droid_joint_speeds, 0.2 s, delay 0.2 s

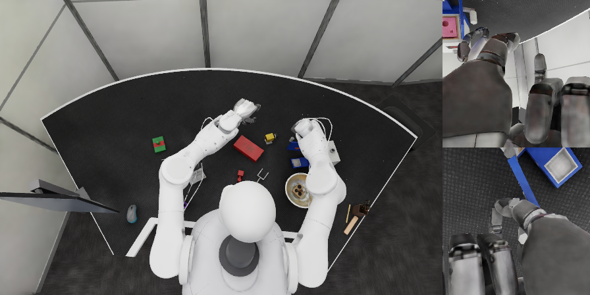R joints 101 -24 -47 35 -104 18 22, 619 -366 119, -8 -54 -84, -95 -21 23, 0, tips -43 -94 188, -44 -98 189, -28 -79 95, -8 -80 88, 11 -86 81. L joints 98 -10 -17 48 -87 -13 -4, 667 -85 272, 36 -41 -84, 84 -25 48, 30, tips -50 79 191, -48 119 191, -26 85 90, -5 87 85, 13 92 75. Camera 33 53 1293, 40 2 -92, 6 -100 0

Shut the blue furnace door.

[0.27, -0.28, -0.13, 0.69, -0.27, -0.35, -0.02, 1.00, 0.000, 0.000, 0.000, 0.000, 0.000, 0.000, 0.000, 0.000, 0.000, 0.000, 0.000, 0.000, 0.000, 0.000, 0.000, 0.00, 0.00, 0.00, 0.00, 0.00, 0.00, 0.00, 0.67, 0.000, 0.000, 0.000, 0.000, 0.000, 0.000, 0.000, 0.000, 0.000, 0.000, 0.000, 0.000, 0.000, 0.000, 0.000]
